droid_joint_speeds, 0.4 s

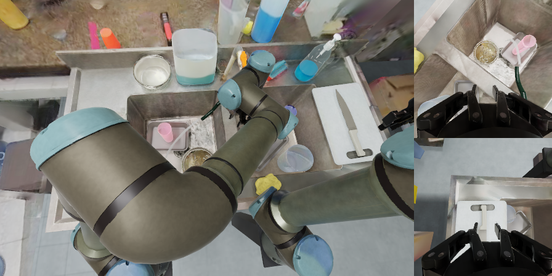R joints 31 -72 91 -104 -99 -59, 375 -696 470, -18 1 -98, -2 100 2, 46. L joints 42 -59 88 -110 -94 6, 495 -138 365, -15 8 -99, 80 59 -8, 44. Camera 188 57 1087, 31 -8 -95, -10 -99 5

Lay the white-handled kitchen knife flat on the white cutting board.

[0.00, 0.00, 0.00, 0.00, 0.00, 0.00, 0.47, 0.13, -0.29, 0.30, -0.04, 0.02, 0.11, 0.50]
